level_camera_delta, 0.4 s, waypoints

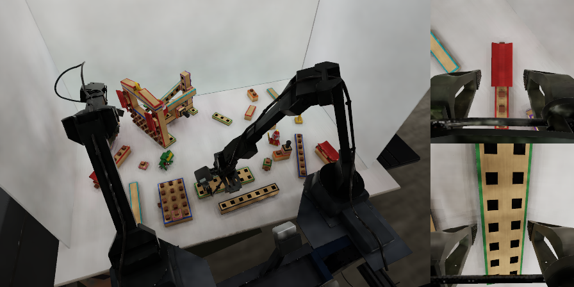R 30 800 495, -7 98 20, -33 -21 92, 67. L -419 681 555, -18 89 -43, -93 -1 37, 56. Camera 828, -1 76 65, 100 1 0

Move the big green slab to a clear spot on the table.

R502503510492499495501 L500500500500500500501
